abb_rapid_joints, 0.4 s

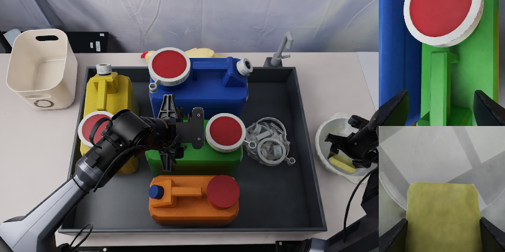R joints -30 111 -68 -1 60 0, 280 -464 66, -9 4 -100, -52 -85 1, 62. L joints -42 89 -85 -3 61 54, 283 27 284, 37 -37 -85, -91 3 -41, 61. Camera 2 23 920, 42 -2 -91, -2 -100 1
T_ROB_R: MoveAbsJ [-29.9,110.7,-68.3,-0.8,60.3,0.2], vmax, fine, tool0;
T_ROB_R: g_MoveTo 62.4;
T_ROB_L: MoveAbsJ [-41.6,88.5,-85.0,-2.6,61.5,54.3], vmax, fine, tool0;
T_ROB_L: g_MoveTo 60.6;

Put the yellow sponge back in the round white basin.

T_ROB_R: MoveAbsJ [-30.3,112.1,-66.9,-0.2,57.5,0.2], vmax, fine, tool0;
T_ROB_R: g_MoveTo 57.4;
T_ROB_L: MoveAbsJ [-41.6,88.6,-85.2,-2.5,61.5,54.3], vmax, fine, tool0;
T_ROB_L: g_MoveTo 61.6;
